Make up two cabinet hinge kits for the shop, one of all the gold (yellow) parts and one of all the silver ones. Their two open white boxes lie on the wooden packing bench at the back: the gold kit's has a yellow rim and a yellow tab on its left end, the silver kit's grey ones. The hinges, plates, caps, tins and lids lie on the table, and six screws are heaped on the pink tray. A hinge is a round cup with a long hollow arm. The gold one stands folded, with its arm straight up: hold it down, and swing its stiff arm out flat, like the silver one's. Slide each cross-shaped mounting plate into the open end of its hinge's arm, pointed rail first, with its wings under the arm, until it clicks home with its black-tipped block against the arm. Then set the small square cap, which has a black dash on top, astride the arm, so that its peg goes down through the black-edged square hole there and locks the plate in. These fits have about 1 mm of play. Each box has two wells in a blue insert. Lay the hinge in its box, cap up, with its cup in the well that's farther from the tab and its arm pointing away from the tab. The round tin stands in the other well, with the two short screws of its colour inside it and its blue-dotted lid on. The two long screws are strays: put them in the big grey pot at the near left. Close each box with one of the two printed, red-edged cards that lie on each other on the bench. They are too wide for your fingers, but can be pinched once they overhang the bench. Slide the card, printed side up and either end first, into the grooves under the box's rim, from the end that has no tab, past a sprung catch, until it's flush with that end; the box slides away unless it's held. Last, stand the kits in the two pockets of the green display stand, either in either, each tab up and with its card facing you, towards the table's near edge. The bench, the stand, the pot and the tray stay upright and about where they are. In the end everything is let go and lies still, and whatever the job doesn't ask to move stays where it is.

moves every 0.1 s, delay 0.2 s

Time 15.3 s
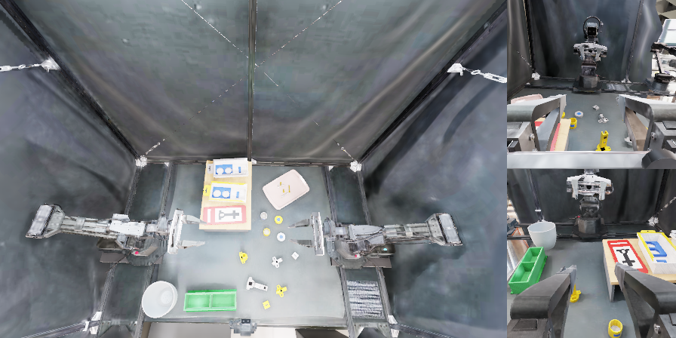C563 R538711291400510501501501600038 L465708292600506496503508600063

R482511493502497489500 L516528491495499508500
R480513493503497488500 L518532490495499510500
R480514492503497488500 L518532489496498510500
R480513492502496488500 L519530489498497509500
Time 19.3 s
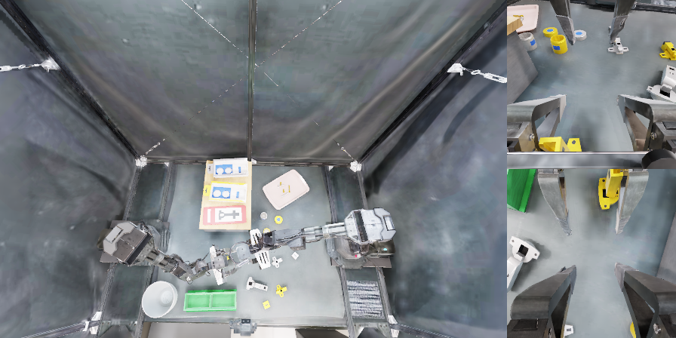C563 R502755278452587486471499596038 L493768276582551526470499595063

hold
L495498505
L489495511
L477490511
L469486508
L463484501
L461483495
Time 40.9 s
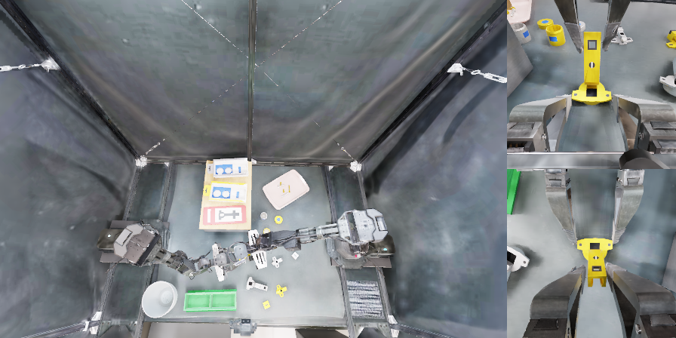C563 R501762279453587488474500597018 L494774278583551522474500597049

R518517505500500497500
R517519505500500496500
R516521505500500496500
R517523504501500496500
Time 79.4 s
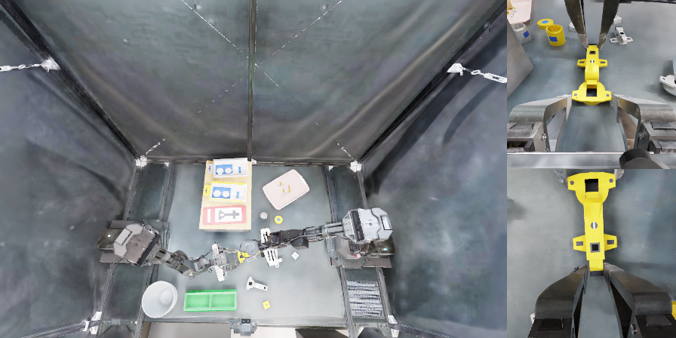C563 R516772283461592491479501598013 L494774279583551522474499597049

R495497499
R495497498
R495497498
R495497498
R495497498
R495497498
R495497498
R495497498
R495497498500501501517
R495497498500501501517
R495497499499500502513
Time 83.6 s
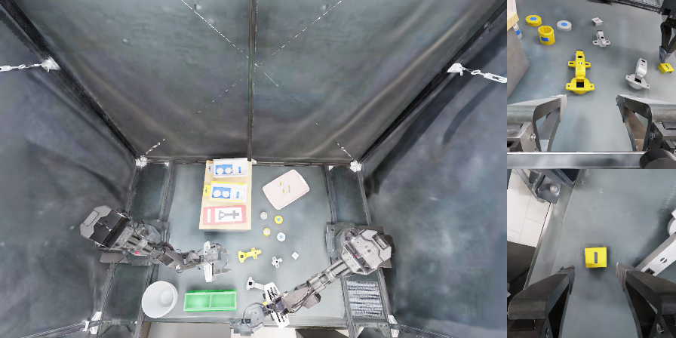C563 R525771231474596489464500593041 L484761273581559502484517597062

R497497499 L472485487485509510500
R498498499 L470483485487510512500
L467483484492509513500
L467483482496509514500
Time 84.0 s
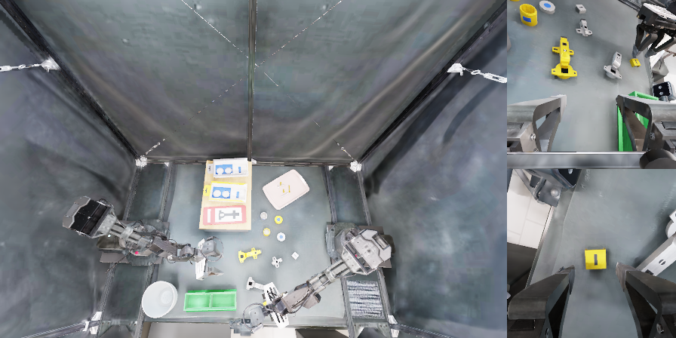C563 R524770230473596489464500593041 L476755268575564481490538592062

L480489489500506509500
L482486490507507508500
L478483485510508509500
L484486487508507506500
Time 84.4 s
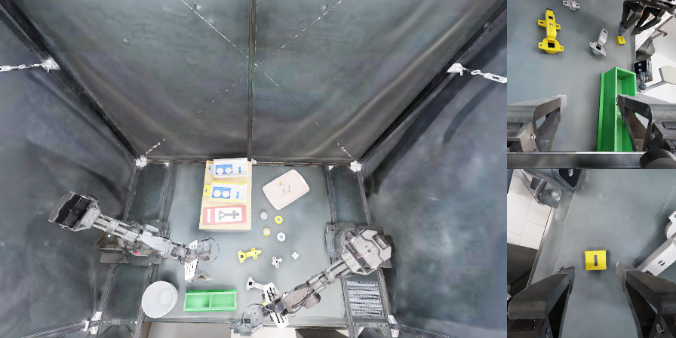C563 R524770230473596489464500593041 L466750262563572471491544589062

L483486487512507504500
L482484487515505504500
L485486487513505502500
L488487489513504499500
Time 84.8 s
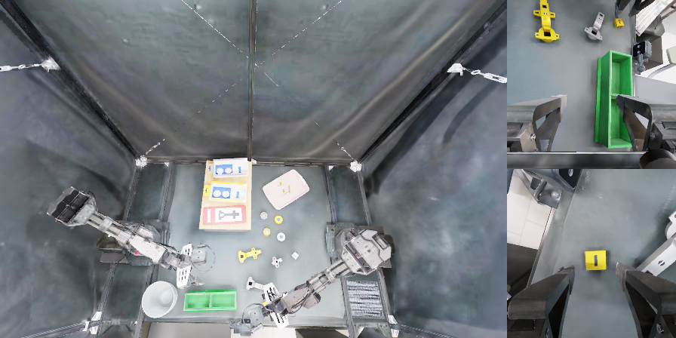C563 R524770230473596489464500593041 L459745258554580476494533594062

L490488492513502497500
L489488490512503497500
L493491492510502497500
L496492495508501497500
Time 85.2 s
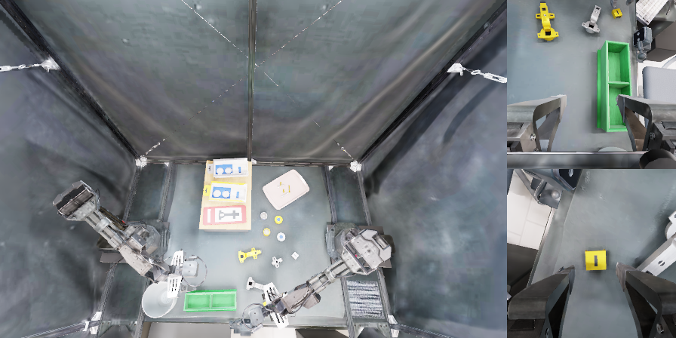C563 R524770230473596489464500593041 L453740254553583486499518598062

L497494495507501496500
L496495494507501496500
L496496495507501497500
L497495495506501497500
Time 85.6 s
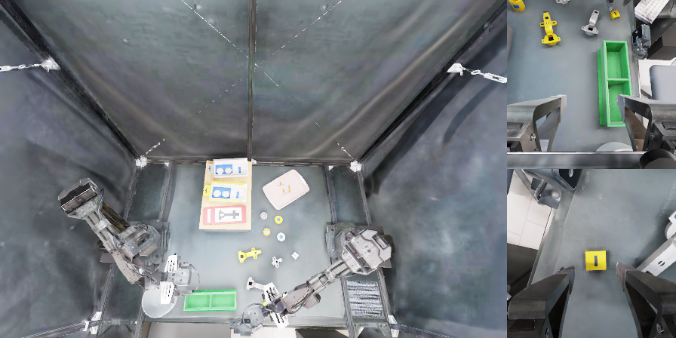C563 R524770230473596489464500593041 L450737253557582492501509600062

L497496495506500497500
L498497496506500497500
L500499497504500498500
L502500498
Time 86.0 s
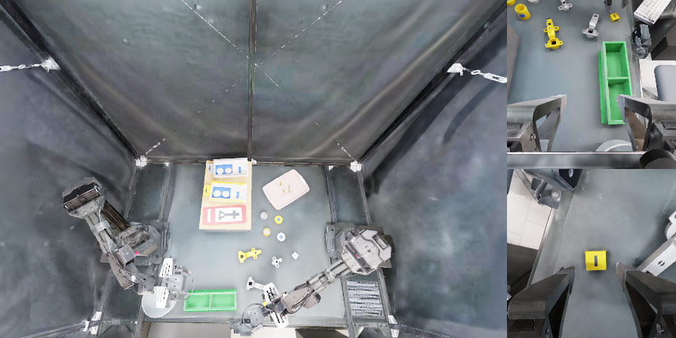C563 R524770230473596489464500593041 L448735251560580497502502600062

L503500498
L503500498
L503500499
hold
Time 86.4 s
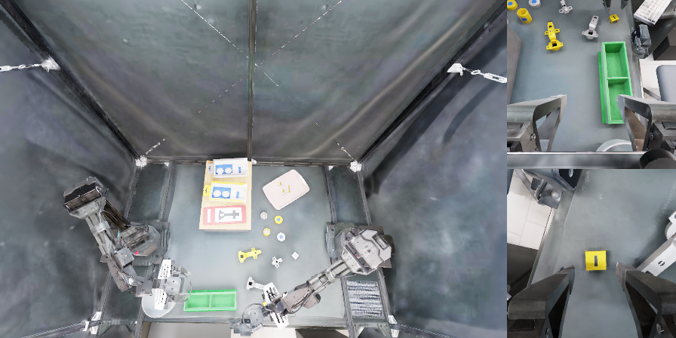C563 R524770230473596489464500593041 L448735251561580498503500600062

R501501501
hold
hold
hold
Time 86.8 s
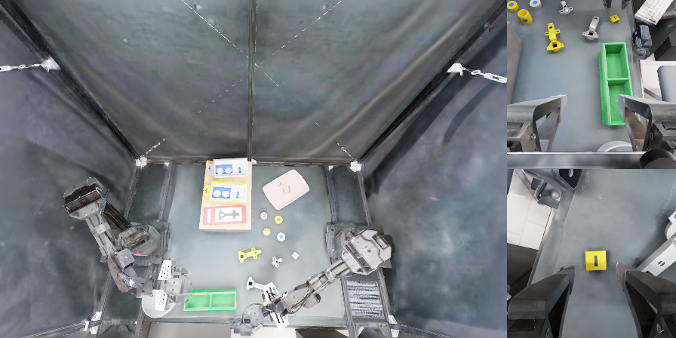C563 R524770230473596489464500593041 L449735251561580499502500600062

R499504500501499499500
R499509501
R498510501501499499500
R498510501501498499500
R497509501
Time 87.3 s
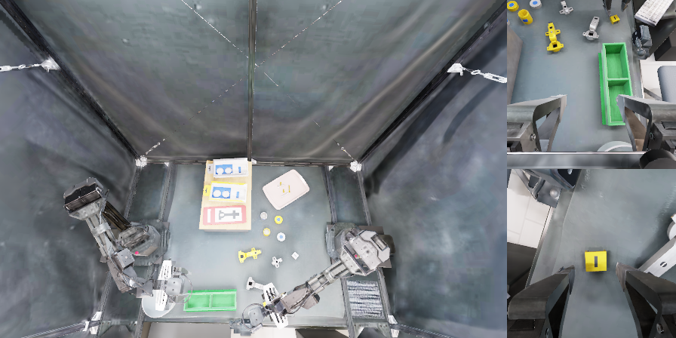C563 R524771230474596490464500593041 L449735251561579499502500600062

R497509501501499499500
R497509501501499499500
R497507501501498499500
R498505502
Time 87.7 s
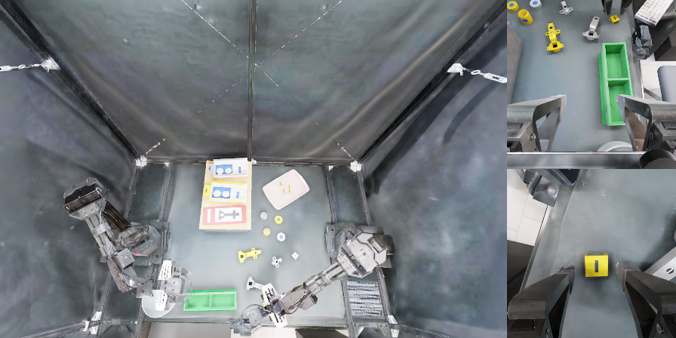C563 R523775230475596491462499592041 L449735251561579499502500600062

R498502502
R499501502
R499500501
hold
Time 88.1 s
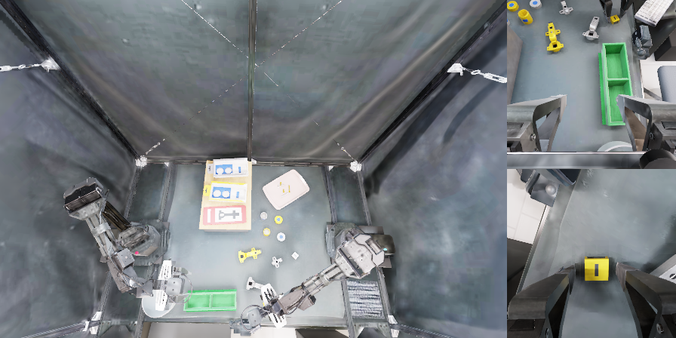C563 R523776230476597491460499592041 L449735251561579499502500600062

hold
hold
R499500501500500500460
R500500500500500500460
R500500500500501500473
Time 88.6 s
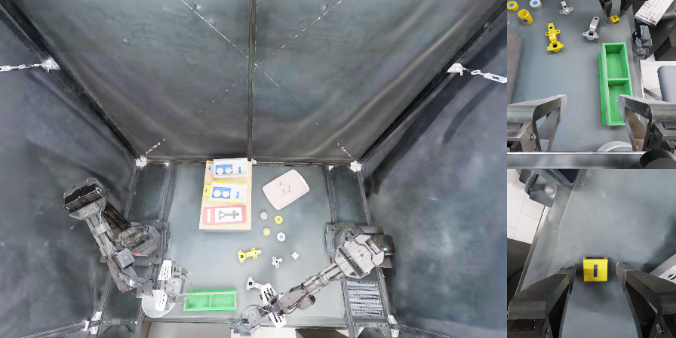C563 R523776230476597491460499592034 L449735251561579499502500600062

R501500500500500500476
R501501500500500500476
R500500499500500500476
R500493503499501501490
R500486506498501502490
R497476521497502504490
R495469534496502505490
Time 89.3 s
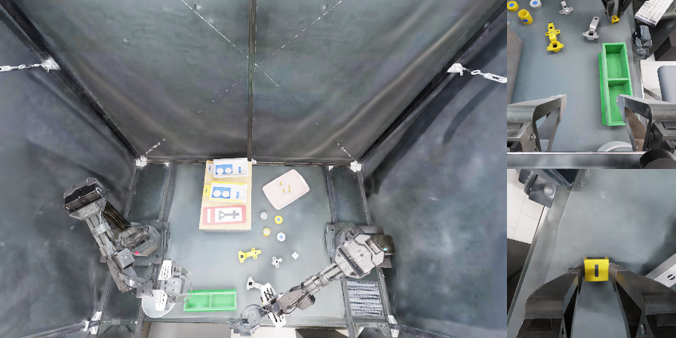C563 R523776230476597491461499592024 L449735251561579499502500600062

R493473542496504505490
R493480543497504505490
R495484541497503505490
R498489527498502503490
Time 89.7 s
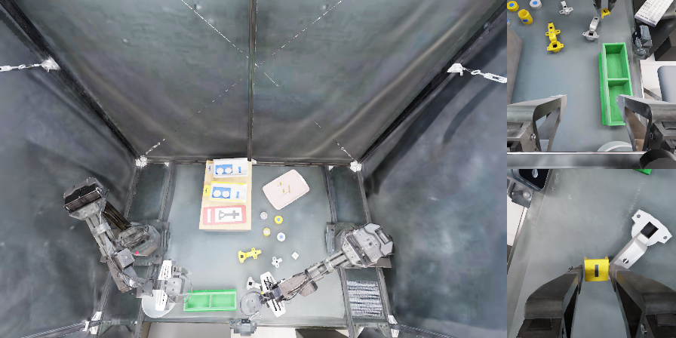C563 R520767241471595488463501593024 L449735251561579499502500600062

R498492528498503503490
R498493533499503503490
R496491540498504504490
R497494531499504502490
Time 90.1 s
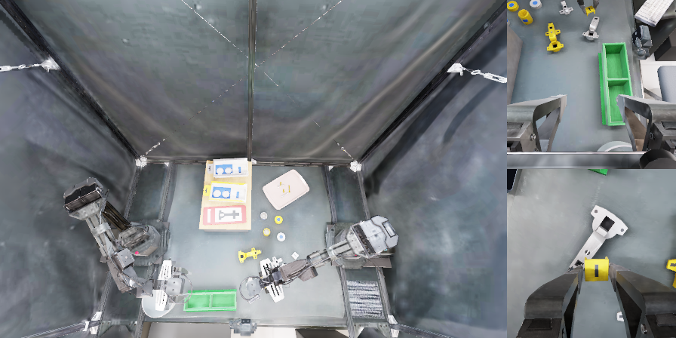C563 R518763252466593486465501594024 L449735251561579499502500600062

R497497531499504502490
R497498532500503503490
R496498538500504503490
R498499531499504502490
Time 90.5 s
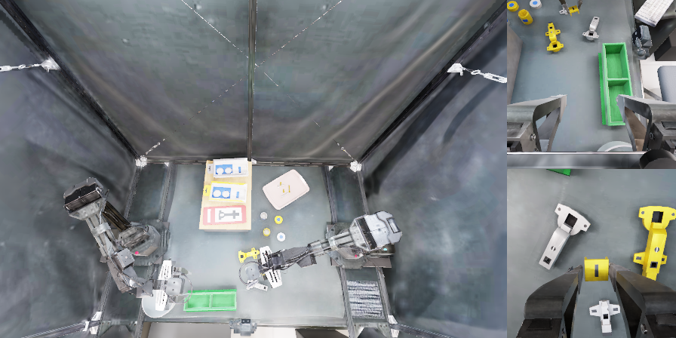C563 R516761263463592487469501595024 L449735251561579499502500600062

R499502525499504501490
R500504521500503501490
R500505519
R500505517500502500490
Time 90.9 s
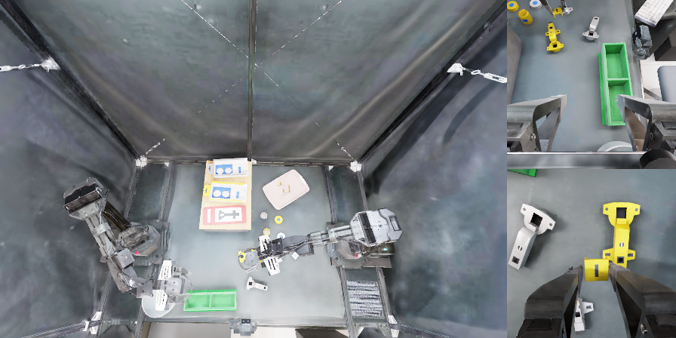C563 R514761274460591488473501596024 L449735251561579499502500600062

R501505514
R502505511500502500490
R503506507
R503508505
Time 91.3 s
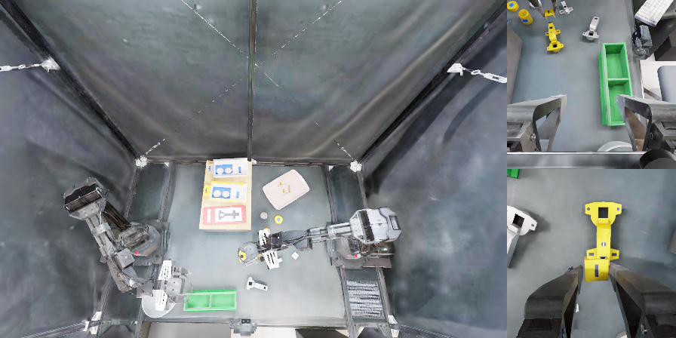C563 R513761280458590489474500597024 L449735251561579499502500600062

R503510505500500498490
R503512506
R503512507500501497490
R503509505
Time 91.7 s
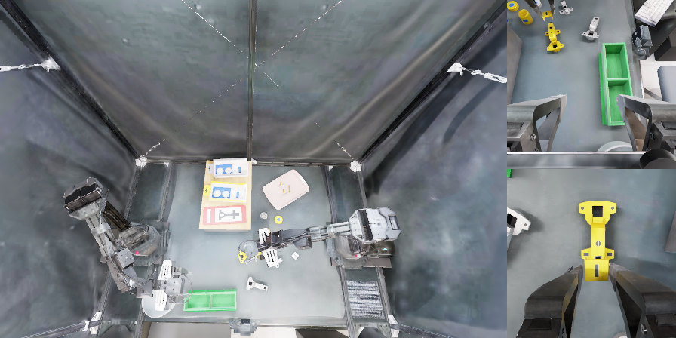C563 R513762281458590489475500597024 L449735251561579499502500600062

R503507502
R503505501
R503505501
R502504501
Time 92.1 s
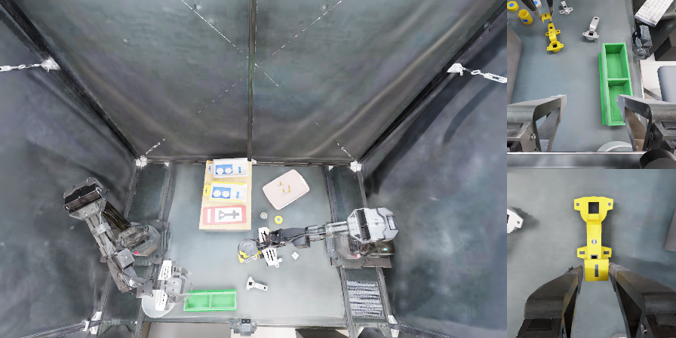C563 R513764282459590489475500597024 L449735251561579499502500600062

R502504501
R502504501
R502503500
R501502500
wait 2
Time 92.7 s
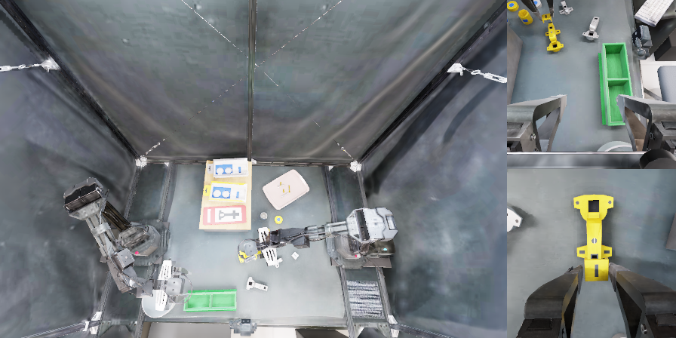C563 R513765282460591490475500597024 L449735251561579499502500600062

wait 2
R499503500
R498506499
R497507498500501501490
R496507498
R496507497
R497507496
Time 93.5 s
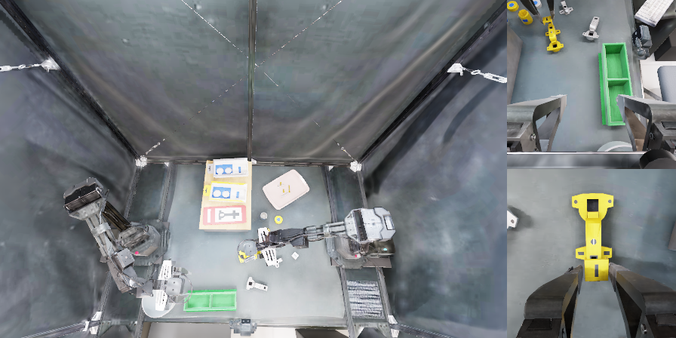C563 R512767283459591490476500597024 L449735251561579499502500600062

R498504496
R498501496
R499499496
R499499496
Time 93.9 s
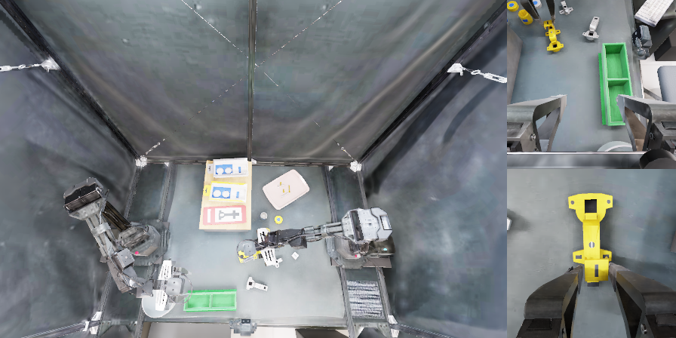C563 R512769283459591490477500597024 L449735251561579499502500600062

R499499496
R499498496
R499499497
R499499497
R498498499
hold
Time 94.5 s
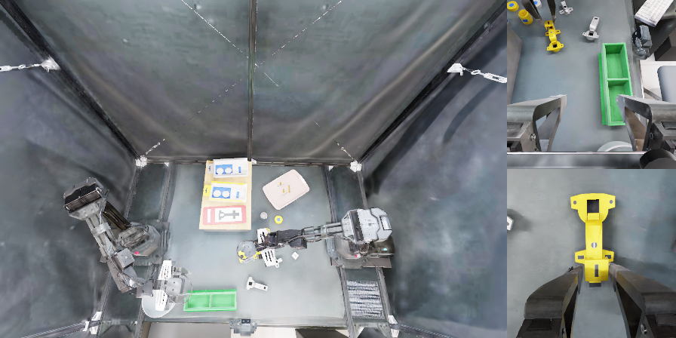C563 R512770282459591490476500597024 L449735251561579499502500600062

R498498500
R498498500
hold
hold
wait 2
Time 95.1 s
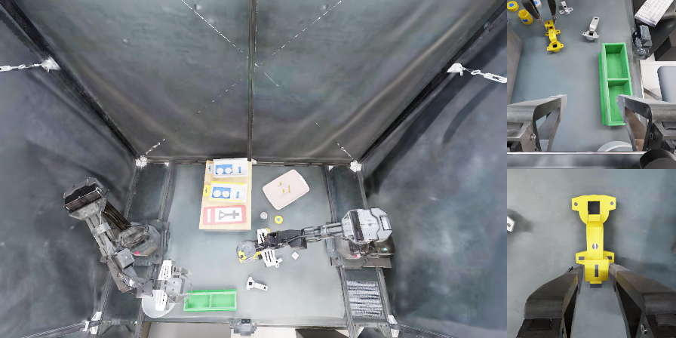C563 R511769282459591490476500597024 L449735251561579499502500600062

hold
R501500500
R502501499500499500490
R501503499
R501504499
R501506499500499499490
R501507499
R501507499500499498490
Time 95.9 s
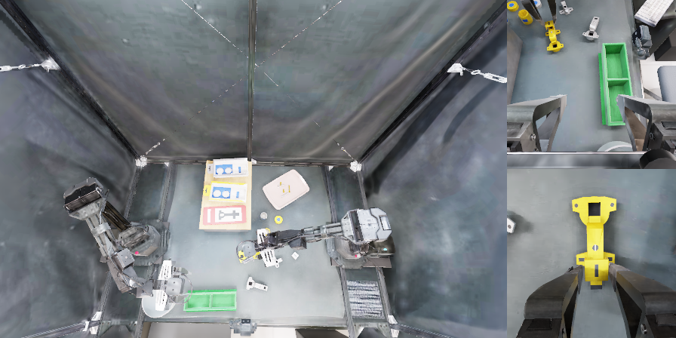C563 R511770282459591490476500597024 L449735251561579499502500600062

R500506500
R500506500
R500506500500499498490
R499503500
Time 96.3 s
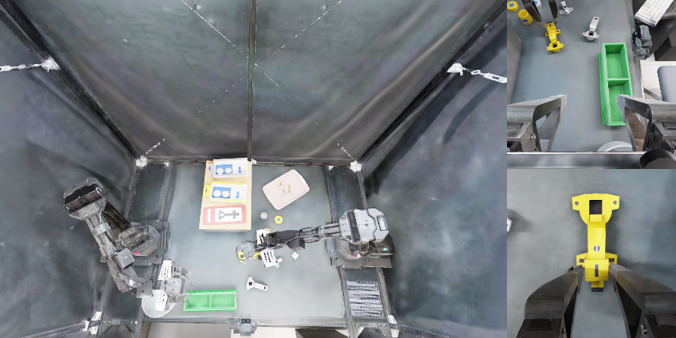C563 R511772281460591489476501597024 L449735251561579499502500600062

R500502500
R500500500
hold
hold
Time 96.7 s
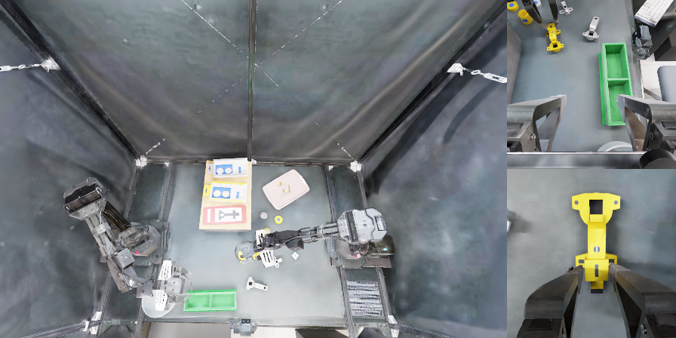C563 R511772281461592489476501597024 L449735251561579499502500600062

hold
hold
R500500500500500501516
R500500500500500501516
R500500500500500500513
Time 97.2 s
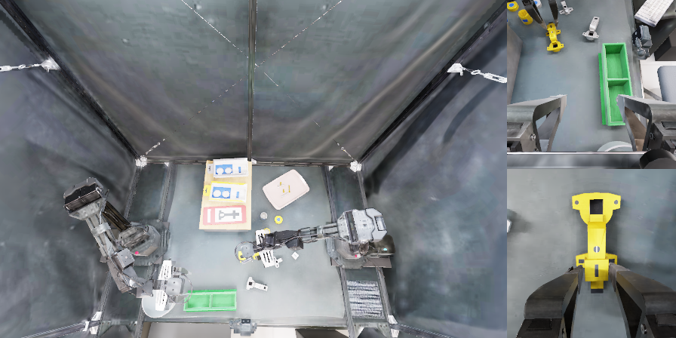C563 R511772281462592489475501597025 L449735251561579499502500600062

hold
hold
hold
hold
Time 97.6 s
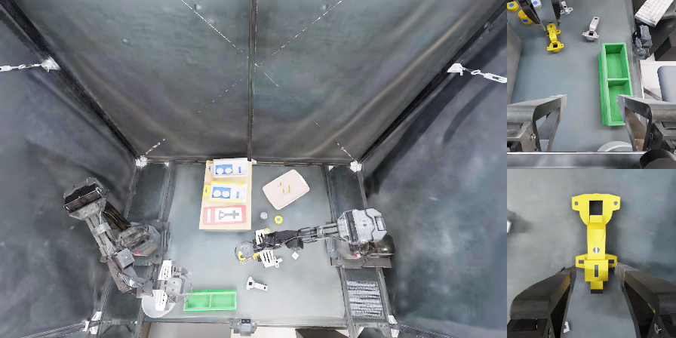C563 R511772281461592489475501597038 L449735251561579499502500600062

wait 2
R499499500500500503500
R497498500499500505500
R495497499498500509500
R493495499497501512500
R490495499496502516500
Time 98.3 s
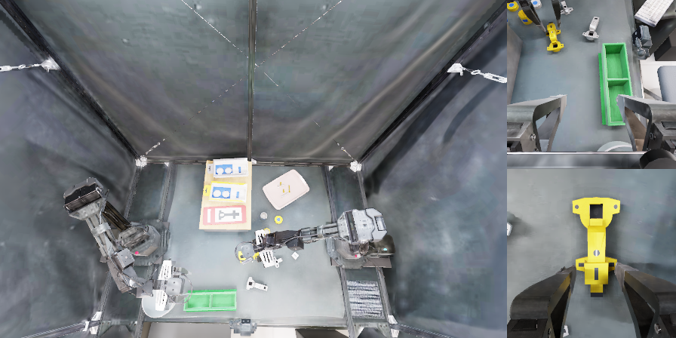C563 R510772281458590488475501597038 L449735251561579499502500600062

R490495499495502515500
R493496503496504512500
R497498504496506506500
R498499503496506504500
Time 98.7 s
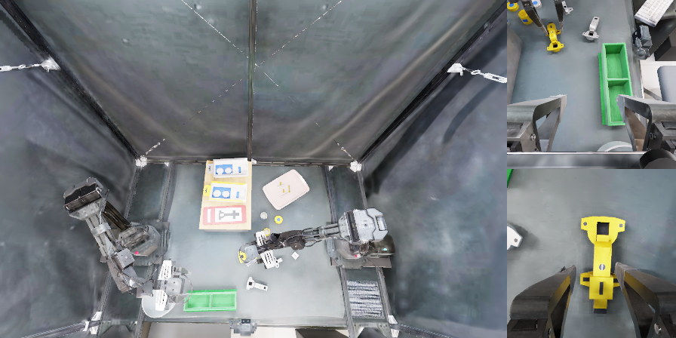C563 R506772279444581484470499595038 L449735251561579499502500600062

R498500503497504505500
R496501502497503507500
R498502501495504506500
R498504502494506506500
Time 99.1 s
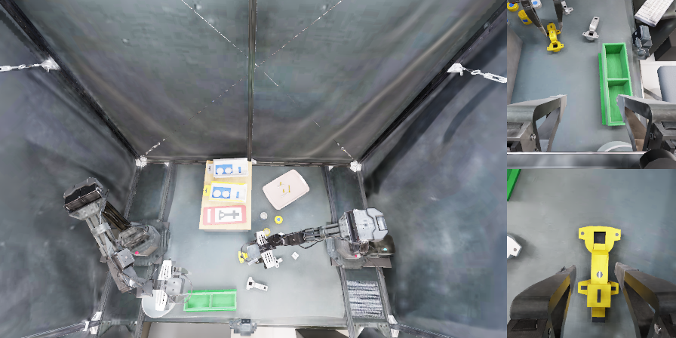C563 R504771279437575483471497596038 L449735251561579499502500600062

R497505502493506507500
R495506502493506509500
R495507502493505511500
R497505503494505507500
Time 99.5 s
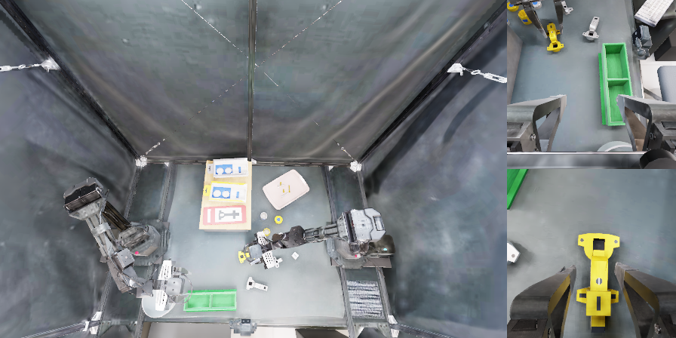C563 R502771278429569482472496596038 L449735251561579499502500600062

R499502504495504503500
R501501503497502501500
R502501503
R502502503
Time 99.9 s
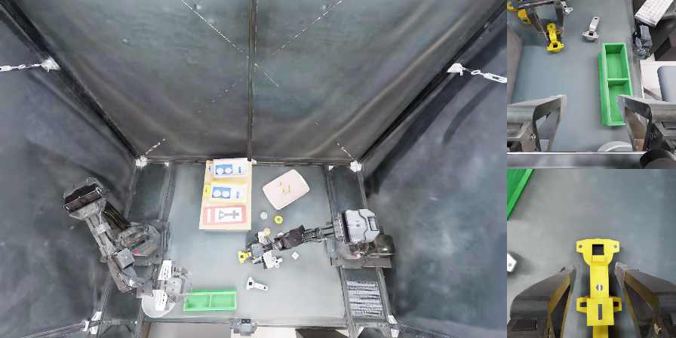C563 R500772278424562481475499597038 L449735251561579499502500600062

R502502503
R502502503
hold
hold
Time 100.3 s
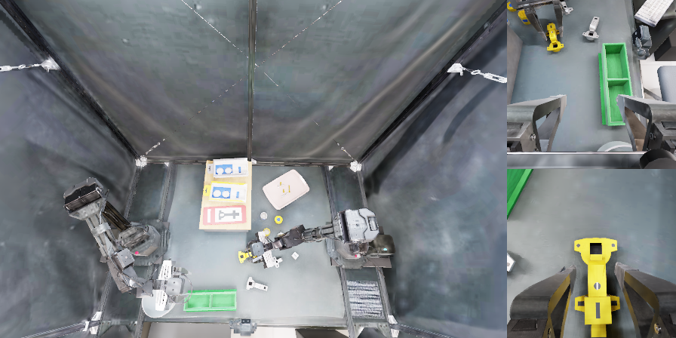C563 R501772279423562481476499597038 L449735251561579499502500600062

hold
hold
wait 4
R500499500500500500461
R500500500500500500461
